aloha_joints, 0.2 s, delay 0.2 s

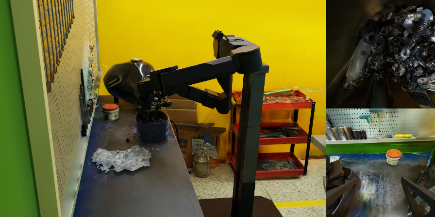R joints 2 4 -1 -113 -6 0 42, 443 -215 160, 94 3 -35, 2 -100 -3, 99. L joints 75 5 -104 52 13 -70 -21, 474 -44 66, 8 5 -100, -59 81 -1, 19. Camera 552 1791 824, -9 -94 -34, -100 10 0
[1.310, 0.092, -1.813, 0.914, 0.219, -1.219, -0.370, 0.19, 0.040, 0.070, -0.024, -1.981, -0.109, -0.008, 0.728, 0.99]

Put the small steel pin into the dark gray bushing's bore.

[1.311, 0.087, -1.810, 0.922, 0.236, -1.221, -0.396, 0.14, 0.040, 0.070, -0.024, -1.981, -0.109, -0.008, 0.728, 0.99]
